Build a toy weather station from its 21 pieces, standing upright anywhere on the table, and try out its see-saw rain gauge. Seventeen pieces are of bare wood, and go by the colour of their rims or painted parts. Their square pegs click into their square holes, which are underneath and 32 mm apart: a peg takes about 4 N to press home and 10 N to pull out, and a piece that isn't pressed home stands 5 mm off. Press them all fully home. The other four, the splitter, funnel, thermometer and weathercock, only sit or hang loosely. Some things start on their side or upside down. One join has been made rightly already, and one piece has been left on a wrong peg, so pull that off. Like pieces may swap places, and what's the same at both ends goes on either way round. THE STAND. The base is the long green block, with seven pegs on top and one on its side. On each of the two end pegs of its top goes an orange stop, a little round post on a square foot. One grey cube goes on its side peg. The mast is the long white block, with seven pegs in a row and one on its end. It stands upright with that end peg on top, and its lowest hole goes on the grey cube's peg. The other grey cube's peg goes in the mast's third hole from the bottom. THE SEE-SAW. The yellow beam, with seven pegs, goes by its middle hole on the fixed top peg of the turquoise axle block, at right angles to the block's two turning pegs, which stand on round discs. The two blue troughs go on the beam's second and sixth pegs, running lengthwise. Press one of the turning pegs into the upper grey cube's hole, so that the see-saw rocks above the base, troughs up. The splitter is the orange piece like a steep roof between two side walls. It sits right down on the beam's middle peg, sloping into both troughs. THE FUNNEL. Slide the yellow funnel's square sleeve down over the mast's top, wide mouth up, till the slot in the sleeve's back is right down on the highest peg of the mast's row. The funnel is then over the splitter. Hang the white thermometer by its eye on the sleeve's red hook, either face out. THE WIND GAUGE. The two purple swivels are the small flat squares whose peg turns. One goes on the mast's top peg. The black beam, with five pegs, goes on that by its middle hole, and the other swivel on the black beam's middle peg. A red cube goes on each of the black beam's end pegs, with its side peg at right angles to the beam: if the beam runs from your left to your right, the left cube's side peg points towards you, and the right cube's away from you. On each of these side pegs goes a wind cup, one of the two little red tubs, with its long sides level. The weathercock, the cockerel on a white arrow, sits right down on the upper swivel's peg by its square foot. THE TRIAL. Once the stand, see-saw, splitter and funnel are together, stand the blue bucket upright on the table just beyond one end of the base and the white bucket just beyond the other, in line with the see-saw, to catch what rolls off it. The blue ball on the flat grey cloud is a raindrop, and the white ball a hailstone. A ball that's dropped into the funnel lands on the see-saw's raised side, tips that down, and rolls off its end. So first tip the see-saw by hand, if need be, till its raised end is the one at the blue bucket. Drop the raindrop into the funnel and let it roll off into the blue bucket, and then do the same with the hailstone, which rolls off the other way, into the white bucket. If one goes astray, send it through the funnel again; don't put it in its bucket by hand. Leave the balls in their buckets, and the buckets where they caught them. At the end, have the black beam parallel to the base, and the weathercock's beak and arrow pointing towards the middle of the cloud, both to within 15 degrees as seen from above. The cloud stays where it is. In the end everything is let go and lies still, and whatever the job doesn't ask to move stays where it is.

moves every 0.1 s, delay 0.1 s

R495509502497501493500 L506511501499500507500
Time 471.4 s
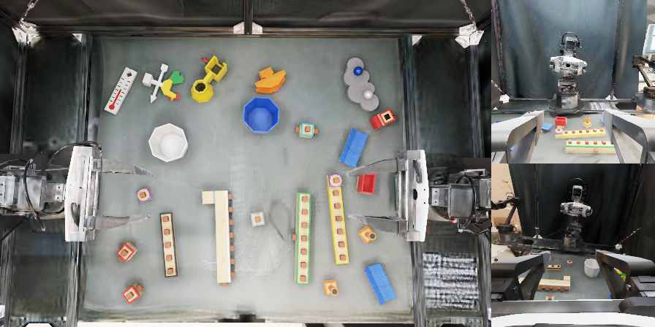C584 R544641250400499499501511401061 L463637251600494495505503600061

R490518504494502487500 L511522501499500515500
R487522504493503483500 L514527502499499519500
R486521504494503482500 L513524502500499519500
R488521503496502481500 L511523502501499519500
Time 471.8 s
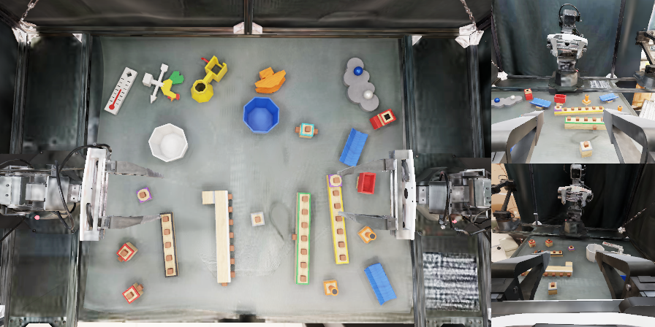C584 R541649251401515500501505400061 L466646251599513494505504600061

R490522503498502481500 L509522502501500519500
R492522502499501481500 L507522501501500519500
R493522503499501481500 L505522500501500519500
R495521503499501481500 L503521500500501519500
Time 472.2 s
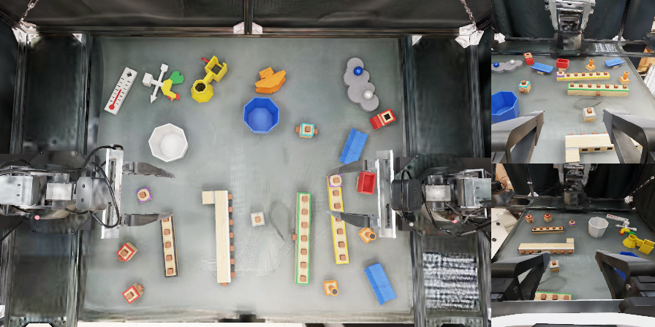C584 R539659251408539501501503400061 L468658251592539496503503600061

R497520503499501481500 L501520500501501519500
R499519504499502481500 L499519501500500519500
R501517504500502481500 L497517503501499518500
R500509504500502488500 L499507502500499510500
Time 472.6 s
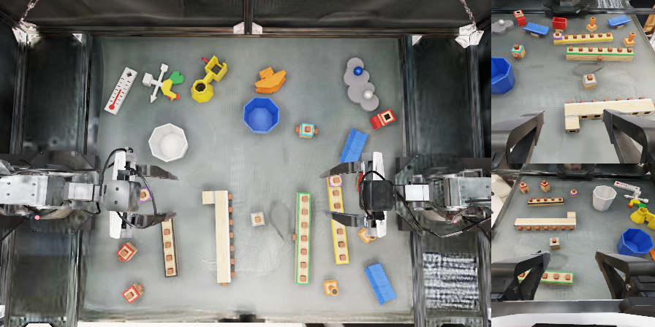C584 R539669251421562500501502400061 L467668250578562495505503600061

R500506503500501490500 L499505502500499509500
R500505503499501490500 L498504502501500509500
R501506503499501490500 L498505502501500510500
R499502504500502494500 L500500502500499506500
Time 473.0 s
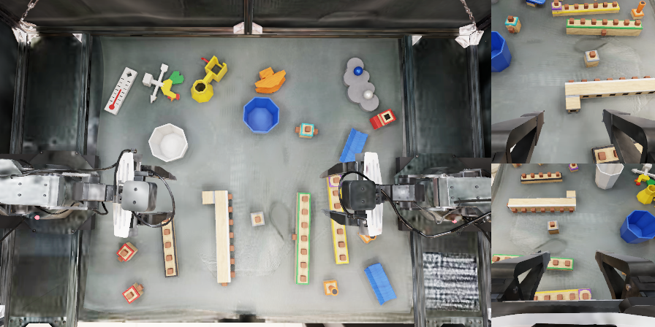C584 R541674251432574500501501400061 L465674251567574495504502600061

R499499503500501495500 L500498502500499504500
R499499503500501495500 L499498502500499504500
R500500503500501495500 L499499501500500505500
R499500503500501495500 L499499501500500505500
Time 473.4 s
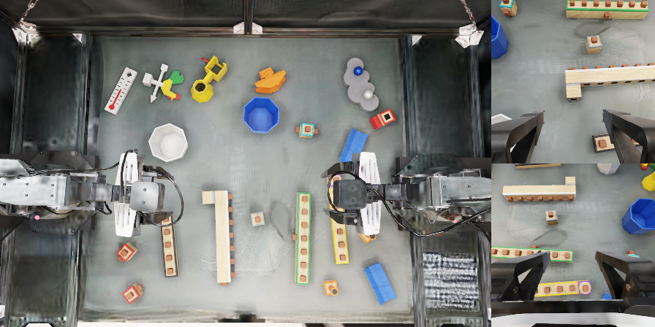C584 R542677252440580500501501400061 L464677251560580496504502600061

R500500503500501495500 L499499502500499505500
R499499503500501496500 L501497502500499503500
R497495503 L502494502
R496494503 L503492501
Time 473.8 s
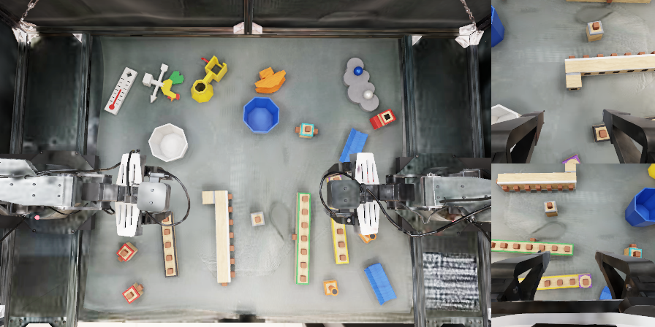C584 R543679252446584500501501400061 L462679251553584496504502600061

R496493503 L504491501
R496493503 L504491502
R496493503 L505491502
R497494503 L503494501
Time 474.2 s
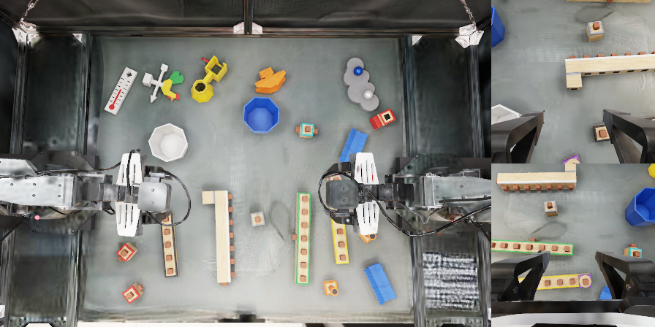C584 R543679252446584500501501400061 L462679251554584496504502600061

R498496502 L502495501
R499498501 L501497501
L501498501
hold
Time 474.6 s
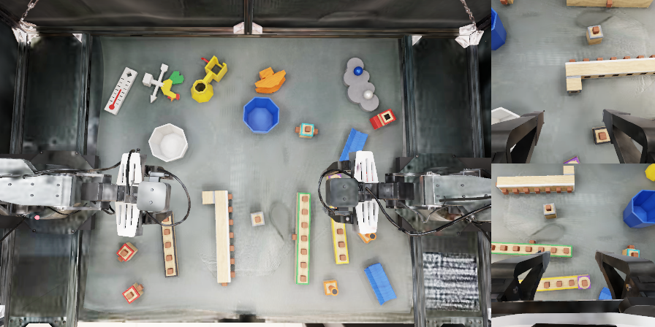C584 R542678252445584501500501400061 L463677251555584496504502600061

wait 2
R501501500501498499495 L497493500
R501502500502496498495 L494486500501501498500
R504506500505492496500 L488480500
R505508499507489495500 L484477500
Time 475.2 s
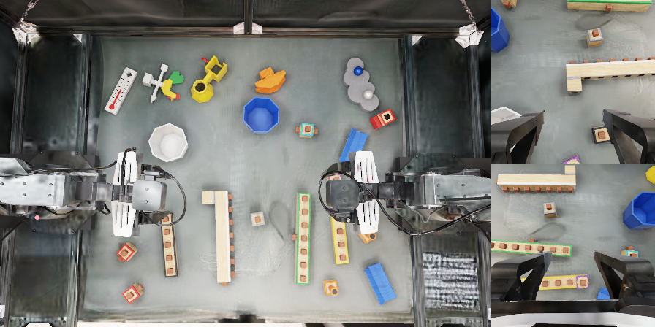C584 R542678252446584501504503400057 L462674251556583496504502600061

R507512498509484492500 L478474499
R509514497510480491500 L475470498
R510515497511477490500 L475470498501500501500
R511516496511474489500 L476472498
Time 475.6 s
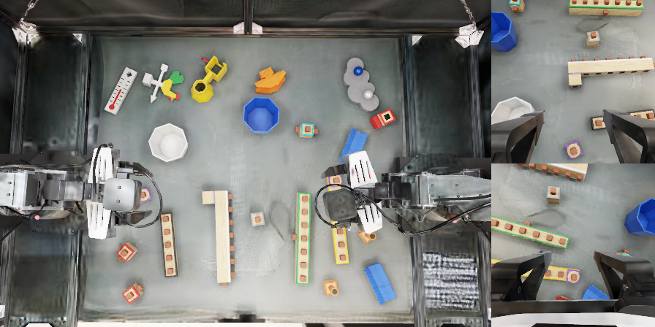C584 R545681253453588501525514404057 L455664252557582497503501600061

R511517495511472488500 L479476498502500501500
R512518495510472488500 L482479498
R512518494509472488500 L486484498
R512517494509471488500 L489488498
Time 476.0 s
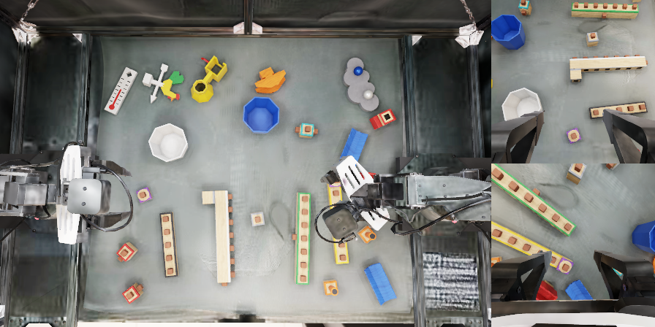C584 R548687252465594500558521421057 L448654252558582499502500600061

R512517494508471489500 L494495499
R513517494507470489500 L498499498
R514518494506470488500 L500502498
R514518494505470488500 L500502498
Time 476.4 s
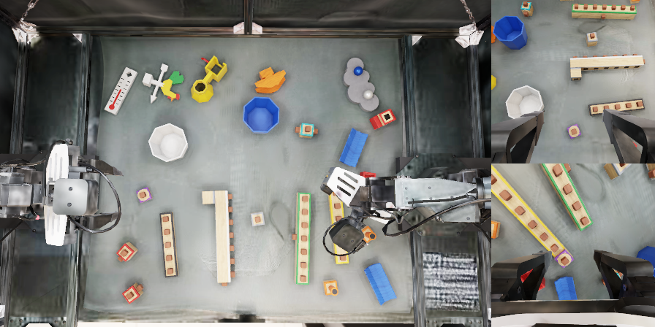C584 R552693251478597500584519450057 L446651252558581499501500600061

R513517495504472488500 L500503498
R513516495503473489500 L500503499
R512514495502476490500 L500503499
R511513495502478491500 L500502499
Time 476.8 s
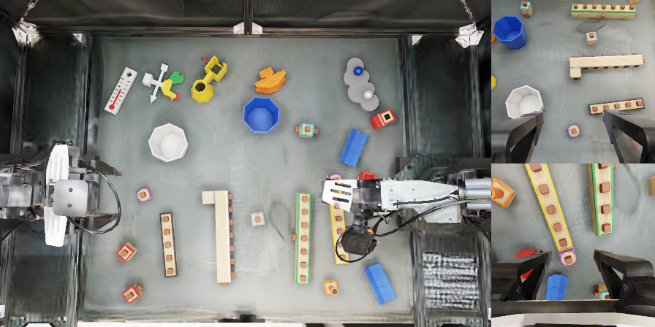C584 R555697251489599500597511479057 L446651252558582499502500600061

R510512495501482492500
R509510496501484493500
R507512497500490496500
R506515497500495497500
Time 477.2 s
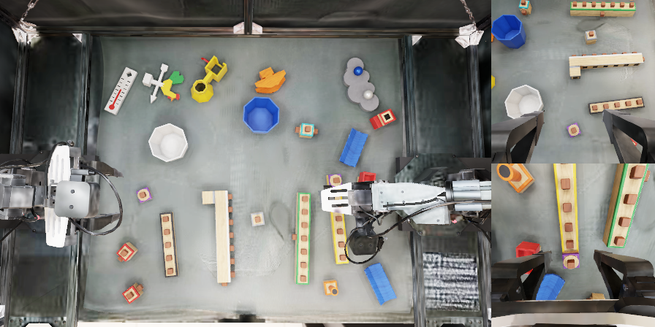C584 R558702250498600500600502503057 L446652251557582499503500600061

R505512497500497498500
R508509497500498497500
R509506497500498497500
R509505497500498497500
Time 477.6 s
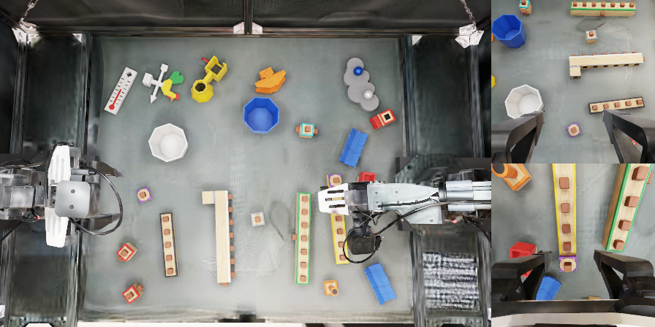C584 R557703250497600500600503505057 L446652251557582499502500600061

R510505497500498497500
R509505497500498497500
R508504498
R505502499
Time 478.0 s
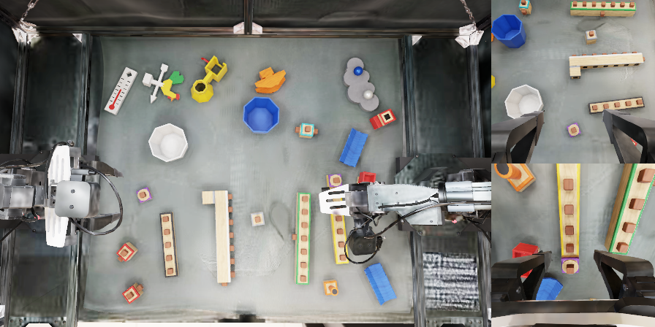C584 R558704250499600500600501507057 L446652251557582499502500600061

R503502500
hold
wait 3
R500508500
R501516499
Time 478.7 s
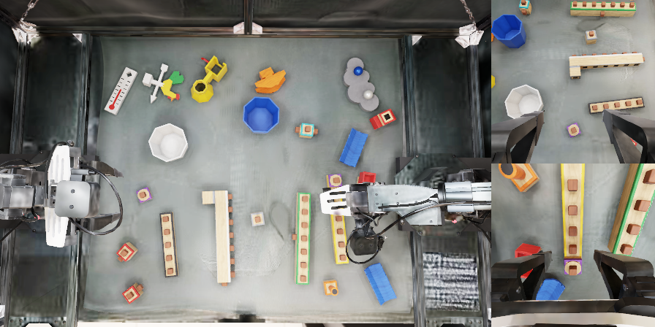C584 R559705249500600500600500507057 L446652251557582499502500600061

R500523499
R500527499
R500523500
R500517500
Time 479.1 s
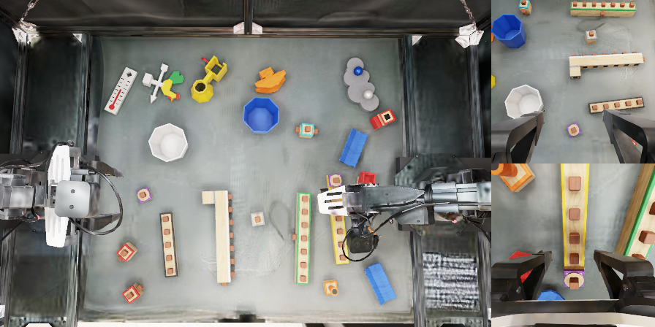C584 R559713249501600500600499507057 L446652251557582499502500600061

R499509500500501500461
R499503500500501500461
R500501500500501500475
R500500500500501500488
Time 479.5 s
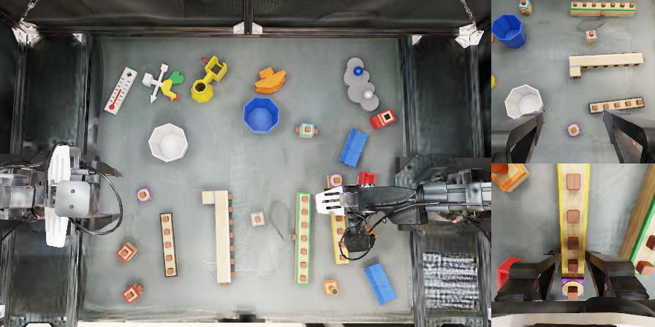C584 R559716249501600500600499507031 L446652251557582499502500600061

R500500500500501500487
R500500500500501500487
hold
hold
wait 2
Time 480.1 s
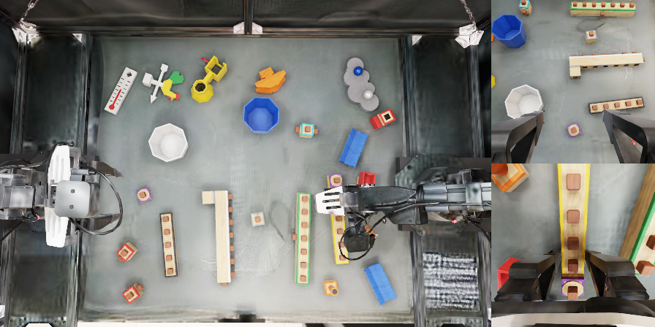C584 R559716249501600500600499507031 L446652251557582499502500600061

R495490500500500502490
R490481500500500504490
R487472498500499504490
R485466495500498503490
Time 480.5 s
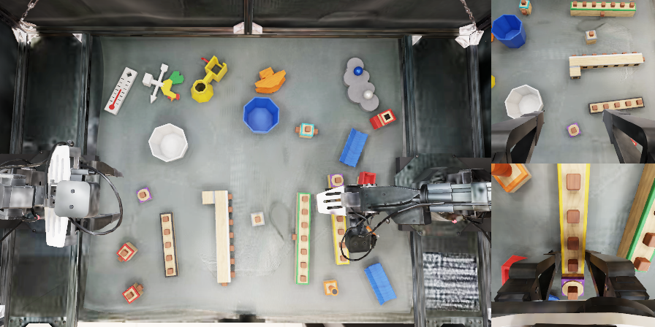C584 R559714249500600500600500507031 L446652251557582499502500600061

R481468487500494501490
R476472480500491499490
R464473471500487499490
R455473465500485500490
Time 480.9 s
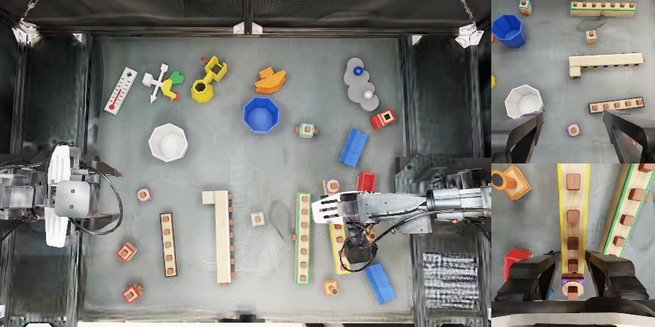C584 R553704244501600500599499514031 L446652251557582499502500600061

R448477460500483501490
R443481458499482502490
R442490457499482502490
R442497457499482502490
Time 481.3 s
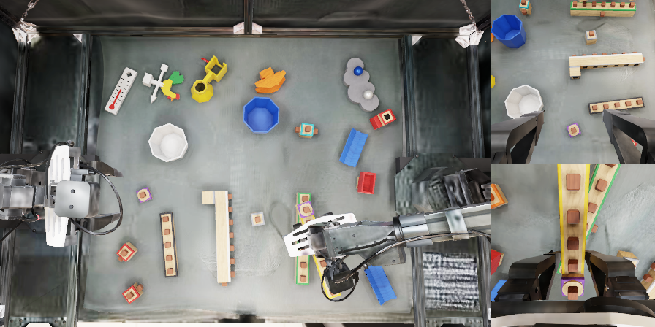C584 R537698231502600500594498533031 L446652251557582499502500600061

R446505459499483502490
R450509463499485502490
R459513470499487502490
R464514475499490503490
